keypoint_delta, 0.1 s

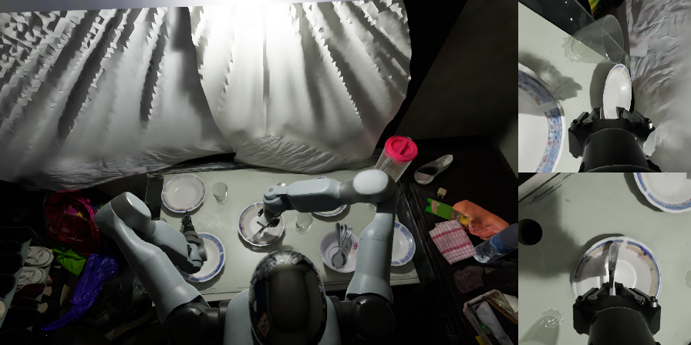R 10 1293 546, -15 99 8, -81 -17 56, 11. L -331 1275 587, -25 54 80, -17 -84 51, 31. Camera 1352, -1 84 54, 100 1 0

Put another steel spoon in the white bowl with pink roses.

R511464501484498507506501497 L500500500499496502501504498
